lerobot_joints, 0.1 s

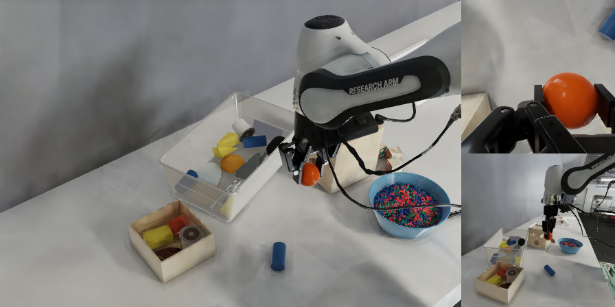R joints 9 -13 -2 -137 1 123 18, 454 57 156, -2 2 -100, 19 98 2, 49. Camera -175 748 993, 60 -47 -65, -61 -79 0
{"j1.pos": 9.1, "j2.pos": -12.7, "j3.pos": -2.3, "j4.pos": -136.8, "j5.pos": 0.7, "j6.pos": 123.3, "j7.pos": 18.5, "grip.pos": 56}

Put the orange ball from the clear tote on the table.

{"j1.pos": 9.2, "j2.pos": -16.0, "j3.pos": -1.1, "j4.pos": -145.7, "j5.pos": -0.5, "j6.pos": 130.1, "j7.pos": 21.5, "grip.pos": 9}
